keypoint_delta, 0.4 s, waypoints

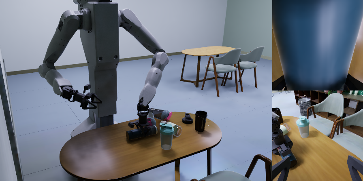R -238 618 1441, 94 27 -23, -24 0 -97, 86. L 48 908 1588, 1 100 0, -42 0 91, 66. Base. Head 0 64. Camera 932, 0 34 94, 100 0 0

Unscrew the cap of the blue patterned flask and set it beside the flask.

R515490511497505512503498501 L492489504514500465480501538 B500500500
